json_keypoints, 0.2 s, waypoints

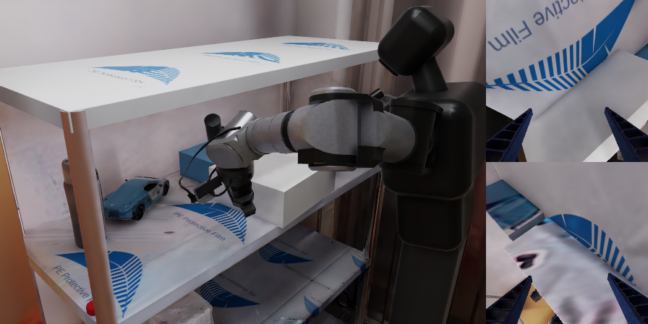R 394 -115 512, 61 56 -56, -69 3 -72, 94. L 384 296 514, 34 -45 -82, 76 -38 53, 92. Camera -204 1081 1027, 55 -75 -38, -81 -59 0
{"right": {"points": [320.5, -181.6, 579.5, 433.6, -116.8, 553.5, 354.9, -113.0, 471.1]}, "left": {"points": [342.5, 349.8, 613.2, 426.5, 274.3, 543.9, 341.0, 317.0, 484.9]}}

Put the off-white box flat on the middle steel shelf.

{"right": {"points": [320.8, -171.7, 571.6, 433.3, -106.8, 544.9, 355.4, -103.0, 463.6]}, "left": {"points": [370.5, 329.6, 605.0, 455.8, 265.1, 527.0, 355.2, 283.7, 481.8]}}
